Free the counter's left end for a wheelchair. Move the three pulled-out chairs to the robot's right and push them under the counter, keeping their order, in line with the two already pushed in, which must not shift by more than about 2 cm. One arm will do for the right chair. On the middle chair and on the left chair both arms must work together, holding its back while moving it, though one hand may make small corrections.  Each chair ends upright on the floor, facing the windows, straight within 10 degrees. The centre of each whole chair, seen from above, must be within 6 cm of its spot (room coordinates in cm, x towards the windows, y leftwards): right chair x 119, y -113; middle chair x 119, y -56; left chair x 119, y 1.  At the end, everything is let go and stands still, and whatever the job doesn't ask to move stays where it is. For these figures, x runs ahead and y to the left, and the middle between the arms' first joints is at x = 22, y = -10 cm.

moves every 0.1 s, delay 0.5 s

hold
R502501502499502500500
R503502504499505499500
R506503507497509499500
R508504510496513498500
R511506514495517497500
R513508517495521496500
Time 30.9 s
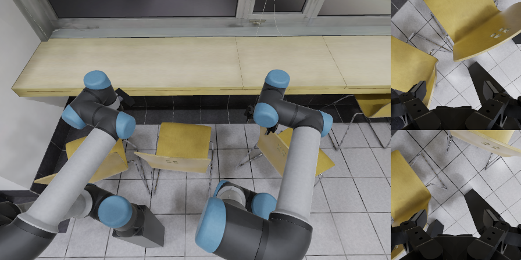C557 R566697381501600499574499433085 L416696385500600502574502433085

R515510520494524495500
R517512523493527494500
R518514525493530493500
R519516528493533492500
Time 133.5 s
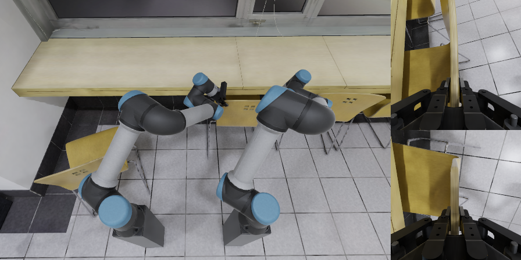C557 R619758466478596517509520402010 L549758469560580507482521404012

R503501503 L503499503
R504501503 L503500503
R504501503 L503500503
R503501502 L502500502
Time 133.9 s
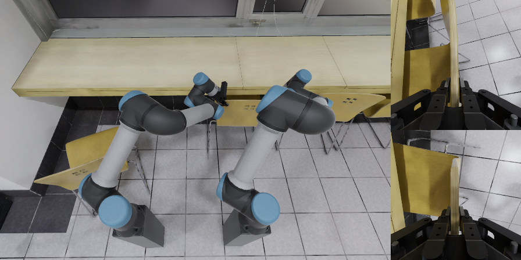C557 R620758466478596517509520402010 L550758469560580507482521404012

R502501501
hold
hold
hold
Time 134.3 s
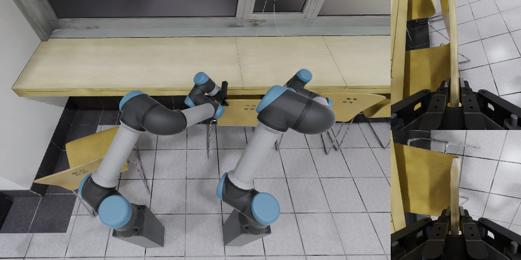C557 R621758467478596517509520402010 L550758470560580507482521404012

R502501502 L501499502
R503500503 L503499503
R505500505 L505499505
R507501506 L506499506
R509501508 L508500507500499500490
R510501508 L509500508
R511501509 L510499508
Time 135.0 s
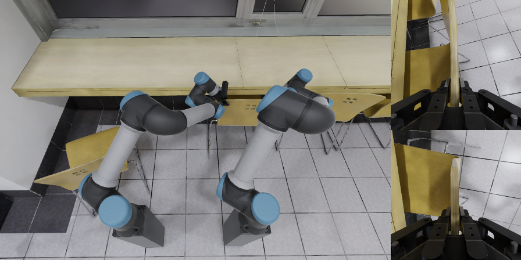C557 R621758467478596517510520402010 L551758470560580507482521404012

R512501509 L511499509
R512500509 L511499509
R512500510 L511499509
R512500510500499500490 L511499509
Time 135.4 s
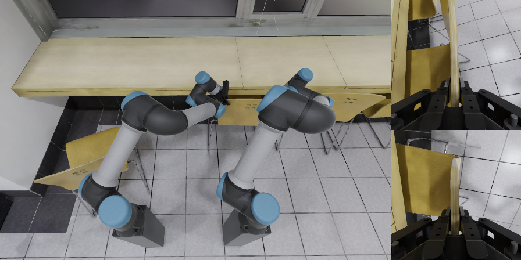C557 R623758469478596517510520402010 L553758471560580507483521404012

R512500510 L511499509
R512501510 L511499509
R512501509 L511499509
R512501509 L511499509
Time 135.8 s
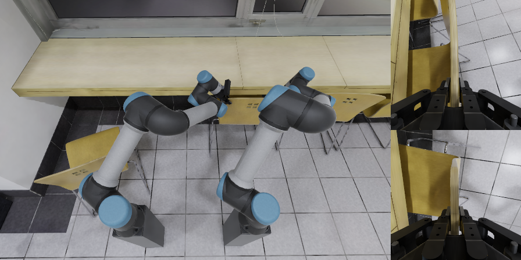C557 R626758471478596517510520402010 L555758473560580507483521404012

R512501509 L511499510
R512500510 L511499510
R512500510 L511499510
R512500510 L511499509500499500490
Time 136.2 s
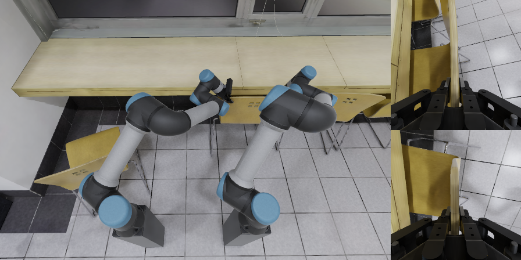C557 R629758473478596517510520403010 L558758475560580507483521404012

R512501510 L511499509
R512501509 L511499509
R512501509 L511499509
R512501509 L511499509
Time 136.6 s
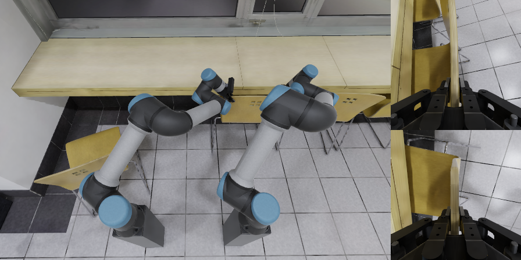C557 R632758475478596517510520403010 L561758477560580507483521404012

R511500509 L510499509
R509500507 L508499507
R508500507 L508499507
R508500506 L507499506
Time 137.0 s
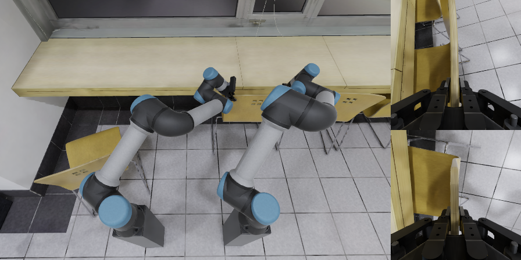C557 R634758478478596517510520403010 L564758479560580507484521404012

R508501506500499500490 L507499506
R508501506 L507499506
R507501506 L506499506
R506501505 L506500505
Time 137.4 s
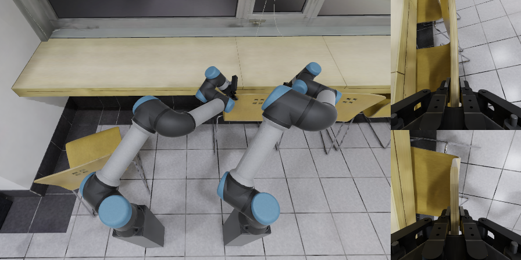C557 R637758480478596517510520403010 L566758481560580507484521403012

R506501505 L505500505
R505501504 L504500504
R504501503 L504500504
R504501503 L503500503
